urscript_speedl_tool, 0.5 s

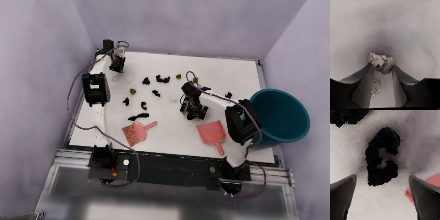R 166 926 444, 11 97 23, 92 -1 -40, 83. L -283 916 760, 16 84 51, 95 1 -32, 27. Camera 947, 1 89 46, 100 -1 0

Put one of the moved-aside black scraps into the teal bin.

speedl(in_tool([0.017, 0.001, 0.004, 0.00, 0.00, 0.00]), a=5) # right
rq_move(1) # right
speedl(in_tool([0.001, 0.000, 0.001, 0.00, 0.00, 0.00]), a=5) # left
rq_move(178) # left
